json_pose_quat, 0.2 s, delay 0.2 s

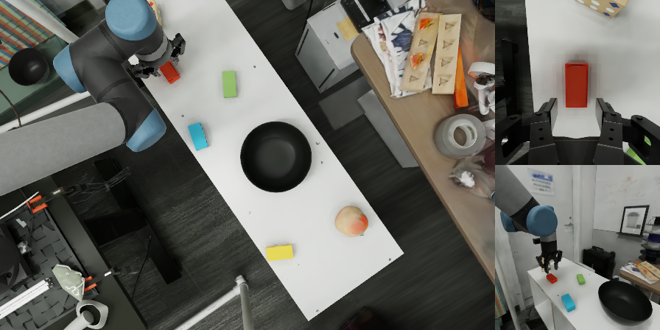R 577 205 77, 0 0 -100, 100 8 0, 42. Camera 607 -137 1026, 2 4 -100, 86 -50 0
{"arm": {"position": [0.577, 0.205, 0.077], "rotation": [0.001, -0.678, -0.735, 0.000], "gripper": 0.042}}

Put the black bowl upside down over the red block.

{"arm": {"position": [0.596, 0.174, 0.077], "rotation": [-0.023, -0.654, -0.756, -0.031]}}
